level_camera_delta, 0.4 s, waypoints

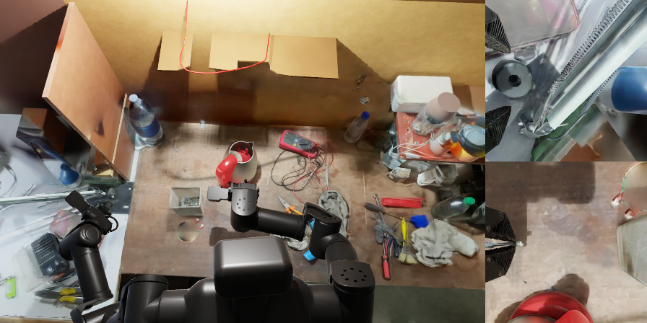R 8 1389 314, -3 100 1, 8 0 100, 7. L -563 1399 303, -37 87 34, 67 0 74, 68. Camera 1462, 1 94 35, 100 -1 0

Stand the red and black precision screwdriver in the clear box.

R406409553516513549493 L500500500500500500501
